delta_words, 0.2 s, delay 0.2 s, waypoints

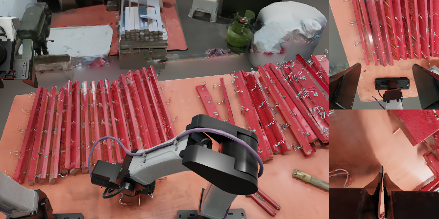R -39 743 319, 4 87 49, 13 -49 86, 3. L -381 443 450, 1 88 48, 100 -1 0, 87. Camera 764, 0 78 63, 100 0 0

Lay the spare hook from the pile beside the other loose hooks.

R up 1 tipleft 2 close 3 L right 0
